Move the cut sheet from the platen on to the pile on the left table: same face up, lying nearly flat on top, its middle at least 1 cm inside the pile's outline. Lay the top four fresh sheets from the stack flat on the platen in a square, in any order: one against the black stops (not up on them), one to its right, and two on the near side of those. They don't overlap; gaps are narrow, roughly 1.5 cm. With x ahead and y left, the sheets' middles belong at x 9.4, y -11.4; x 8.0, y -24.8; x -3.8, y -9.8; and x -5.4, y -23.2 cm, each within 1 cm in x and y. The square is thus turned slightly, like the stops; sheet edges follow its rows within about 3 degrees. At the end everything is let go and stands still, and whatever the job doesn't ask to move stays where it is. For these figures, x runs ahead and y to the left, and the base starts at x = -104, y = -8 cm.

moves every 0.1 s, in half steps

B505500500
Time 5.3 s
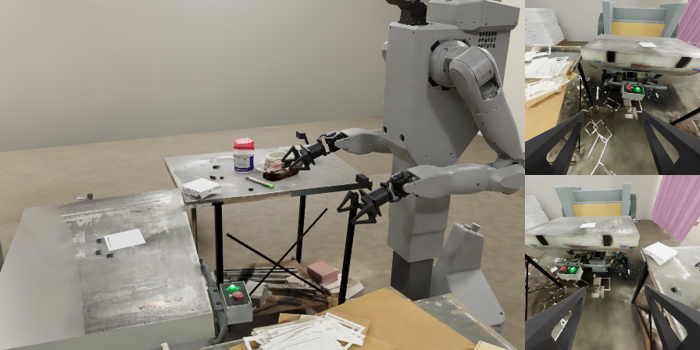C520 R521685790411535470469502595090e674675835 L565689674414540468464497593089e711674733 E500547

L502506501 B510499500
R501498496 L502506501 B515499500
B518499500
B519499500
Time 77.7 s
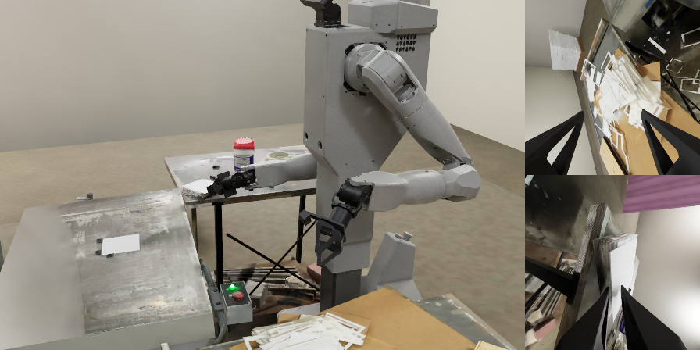C520 R445722821434546559465411531018e588679792 L537685595453561437516577562089e654665686 E500547

R493450508
R492444510
R490450511502500501496
R490456511
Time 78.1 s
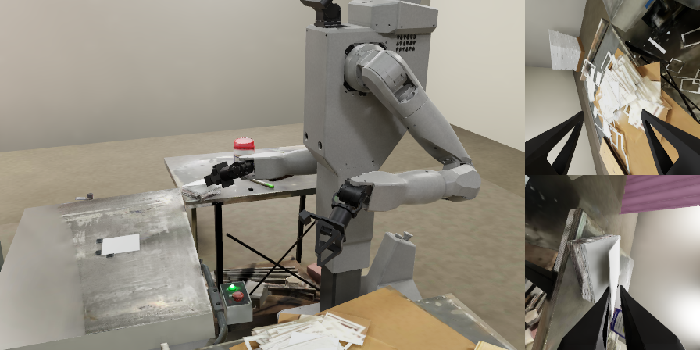C520 R443712822433546559466411530015e587680795 L537685595453561437516577562089e654665686 E500547

R495470509e496500488
R498484506e499500478
R501496498498502499495
R499496497498502499495
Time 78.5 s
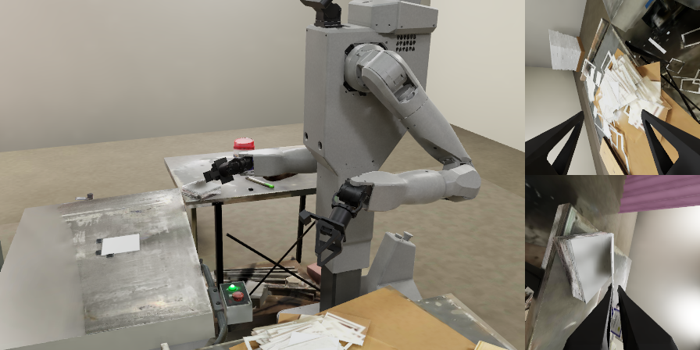C520 R442709824434545560466411529008e587680794 L537685595453561437516577562089e654665686 E500547

R498492499500500500491
R497492501500500500495
R496472492
R493452485e493502485
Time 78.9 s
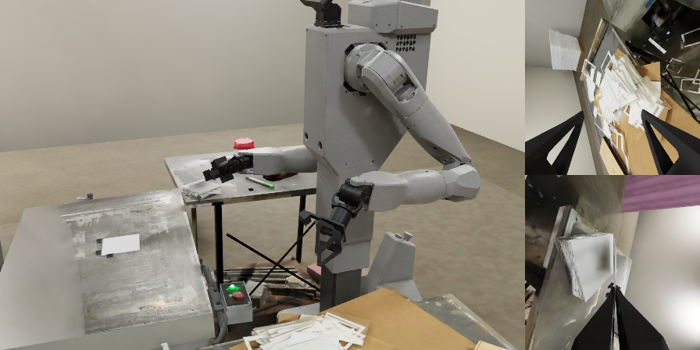C520 R442707823434547559464412530002e586680793 L537685595453561437516577562089e654665686 E500547

R481444463e482504472
R472452447
R471468434
R471472434
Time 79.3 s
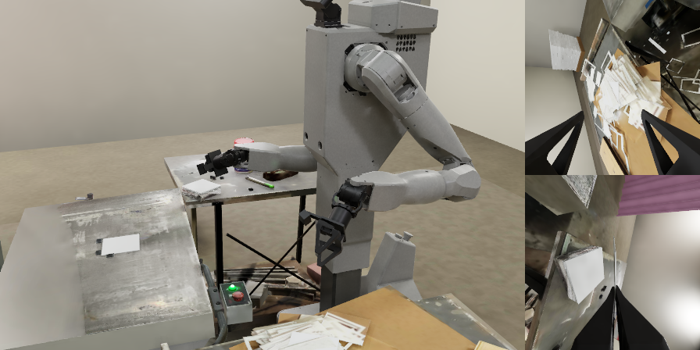C520 R437697813433545559466411529002e581681789 L537685594453561437516577562089e654665686 E500547

R472480441499498502499
R483492464e484502492 Le501500498
R486500467500498500499e487502489
R482500462500484500499
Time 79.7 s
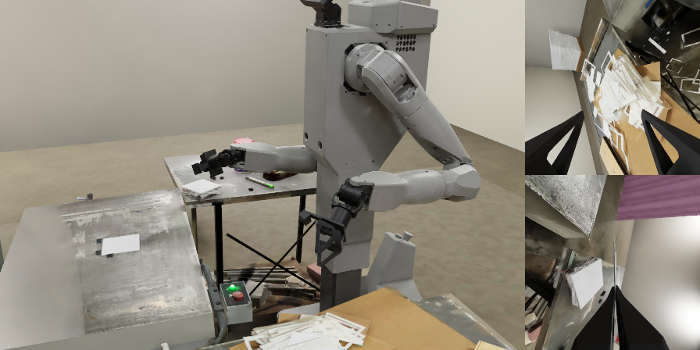C520 R433694805431544558466410529002e577682786 L537685594453561437516577562089e654665686 E500547

R480502455500472500499
R475500444501470503499
R475500446501474503499
R473504439500476500499
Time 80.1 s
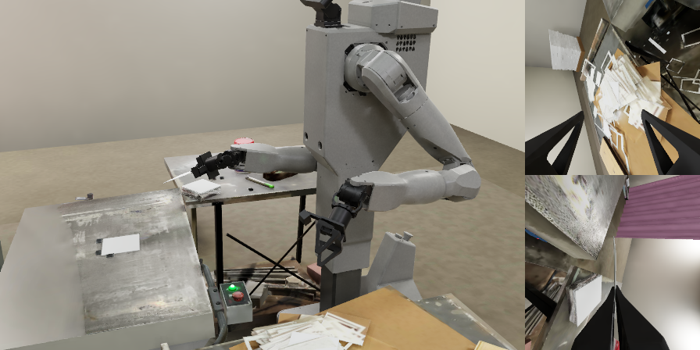C520 R427694793420544542462410521002e576682790 L537685594453561437516577562089e654665686 E500547

R471502434502476501499
R466500435501476503499
R465498437501476503499
R467500437501476503499e465506532
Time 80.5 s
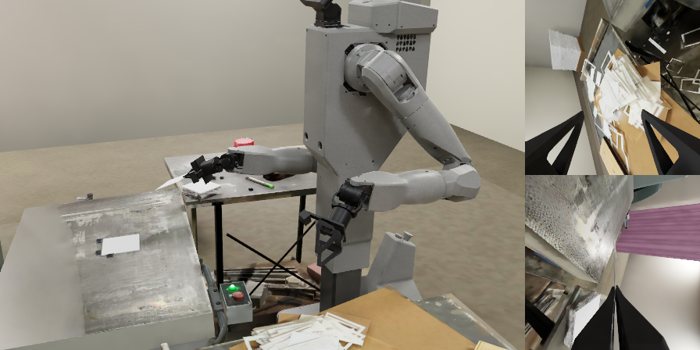C520 R421695779414543527460410514002e572683793 L537685594453561437516577562089e654665686 E500547

R468500435501476503499e461506537
R466498441501474503499
R466498441501476503499
R465496437501476503499
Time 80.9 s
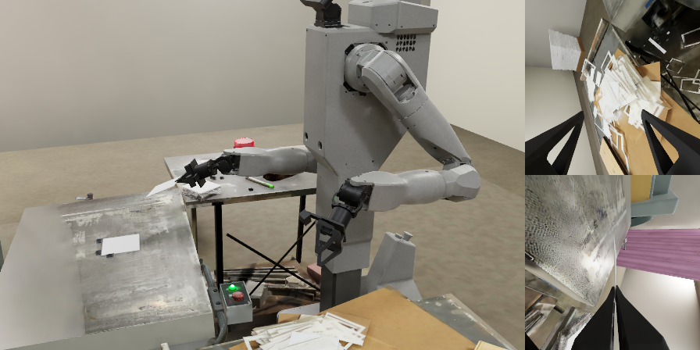C520 R415695768410541514459409507002e566684797 L537685594453561437516577562089e654665686 E500547

R468500431502476501499e453502519
R467498433501476503499e450502520
R464496440501476503499
R468498448501474503499
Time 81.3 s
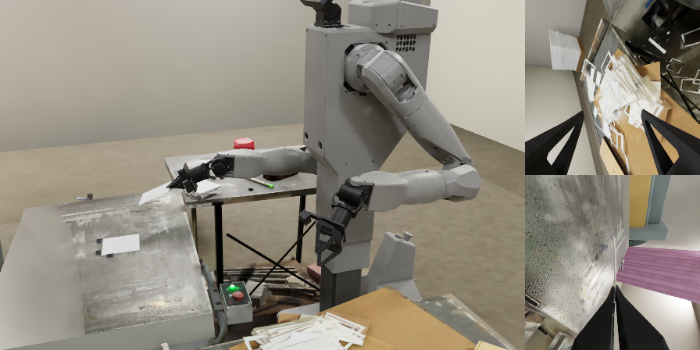C520 R408695751409541495460409498002e556684800 L537685595453561437516577562089e654665686 E500547

R470498449501472503499
R473500450501474503499
R475502451501478503499
R473504446500488500499
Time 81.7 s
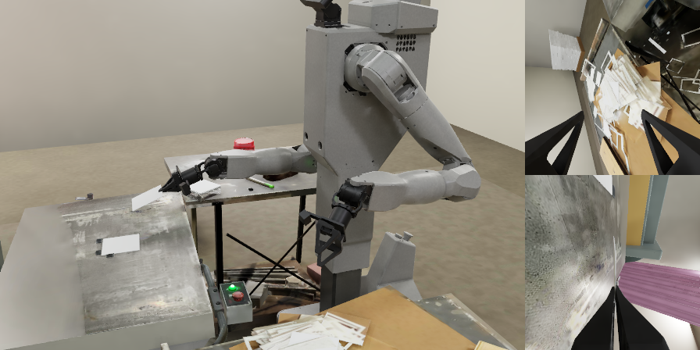C520 R404695743410539481462408491002e549684802 L537685595453561437516577562089e654665686 E500547

R469508438
R467508433
R470506430
R483504453
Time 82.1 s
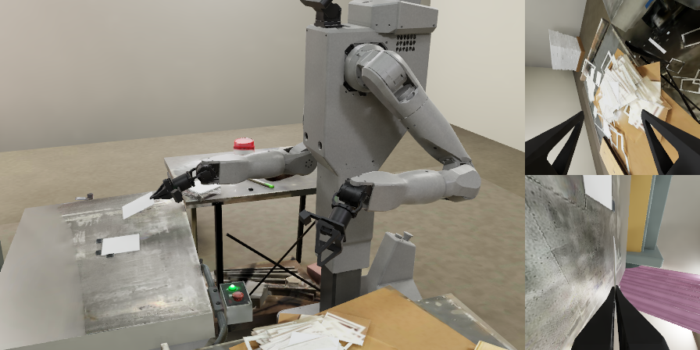C520 R397698729411540478461408491002e541683794 L537685594453561437516577562089e654665686 E500547

R483506464
R483510464
R483514464
R487502472
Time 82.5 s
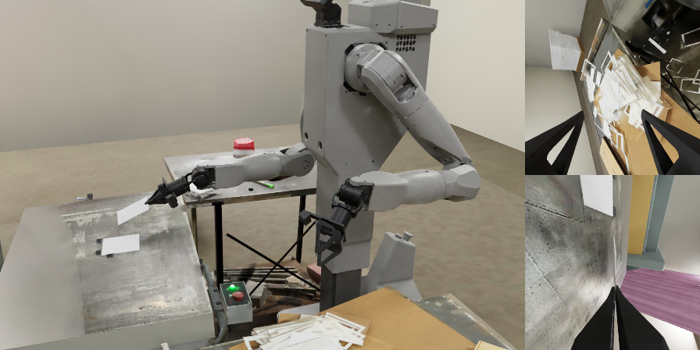C520 R394700724411540479461408491002e537682789 L537685594453561437516577562089e654665686 E500547

R491500473e481496493
R493504478e481496500
R492506482
R490504492
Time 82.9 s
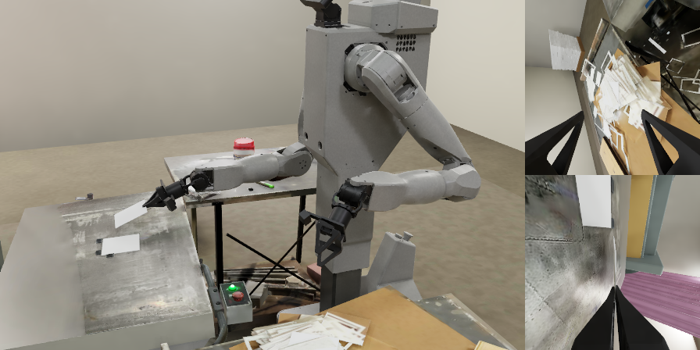C520 R393700718411540478462408490002e534681787 L537685594453561437516577562089e654665686 E500547

R490504492
R494502487
R495502485
R497502490e487498506
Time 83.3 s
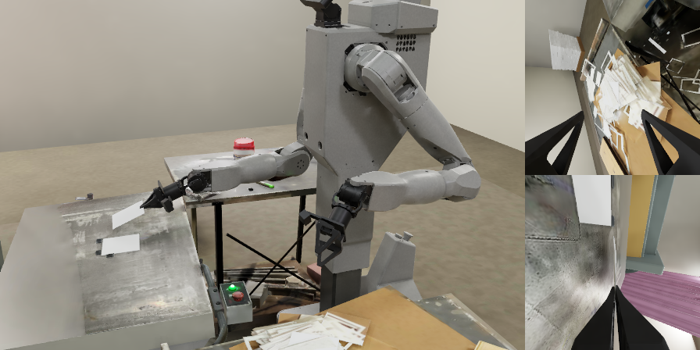C520 R391701718411540479461408490002e533681786 L537685594453561437516577562089e654665686 E500547

R498500493e491498507
hold
R499502504
R499502504
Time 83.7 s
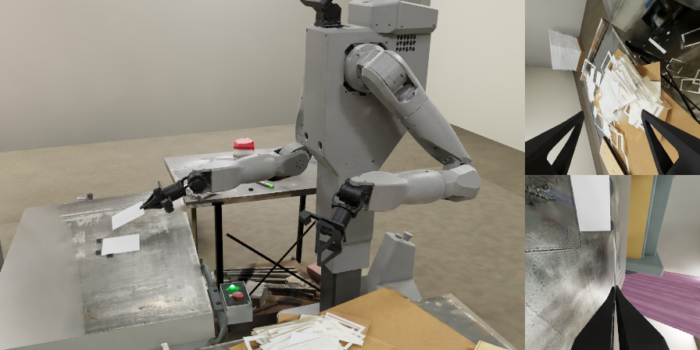C520 R392700715411540478461408491002e532681786 L537685594453561437516577562089e654665686 E500547

hold
hold
R478512496
R456520493503502499499
R455518490
